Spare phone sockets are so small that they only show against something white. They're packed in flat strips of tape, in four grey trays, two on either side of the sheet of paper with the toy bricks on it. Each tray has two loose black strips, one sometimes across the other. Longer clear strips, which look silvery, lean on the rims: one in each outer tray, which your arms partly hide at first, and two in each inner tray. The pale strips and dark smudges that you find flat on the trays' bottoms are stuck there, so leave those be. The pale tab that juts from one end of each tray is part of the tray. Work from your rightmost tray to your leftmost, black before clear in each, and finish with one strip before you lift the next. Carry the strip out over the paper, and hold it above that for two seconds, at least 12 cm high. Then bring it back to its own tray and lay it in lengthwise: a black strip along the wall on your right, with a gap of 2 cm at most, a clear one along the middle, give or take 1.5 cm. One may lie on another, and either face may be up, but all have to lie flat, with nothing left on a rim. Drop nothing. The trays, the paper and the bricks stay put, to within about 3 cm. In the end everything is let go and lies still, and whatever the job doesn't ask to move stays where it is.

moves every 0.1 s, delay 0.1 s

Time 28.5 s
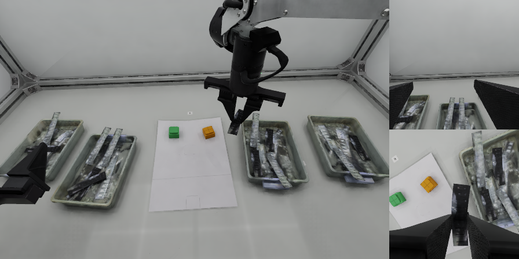C547 R522579332502600500591498460021 L423561303503500600600498497088

R465492495501486501490
R470493496501488501490
R476494497501491500490
R484496499501494500490
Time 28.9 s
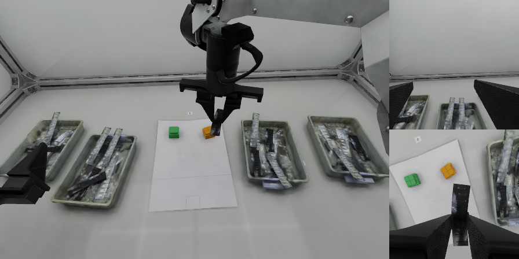C547 R511577330501600500597499475021 L423561303503500600600498497088

R487496499500495500490
R488496499500495500490
R488496500501495501490
R488497499501495501490
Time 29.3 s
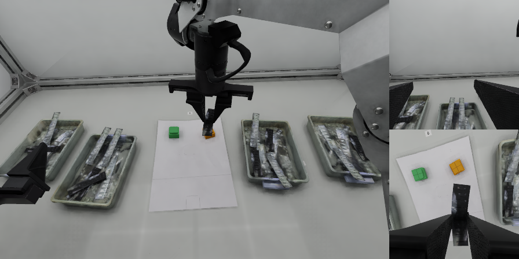C547 R506576329501600500598499481021 L423561303503500600600498497088

R490496499501496500490
R490496499501496500490
R490496499501496500490
R492496500501497500490
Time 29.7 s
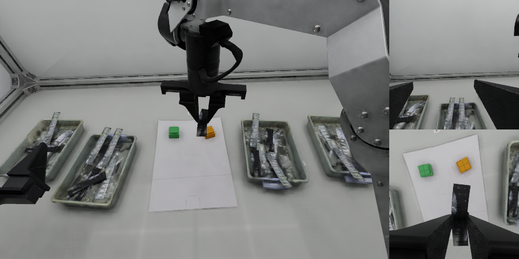C547 R503576328501600500599499486021 L423561303503500600600498497088

R495497500
R497498501
R499498501
R499498501
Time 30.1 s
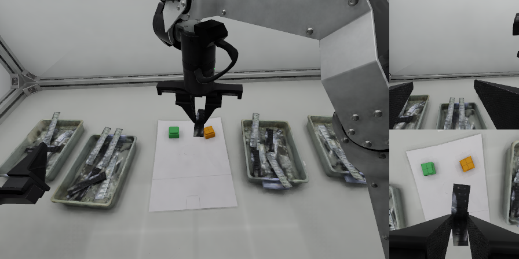C547 R501576328501600500599499487021 L423561303503500600600498497088

R499497501
R499497501
R499497501
hold
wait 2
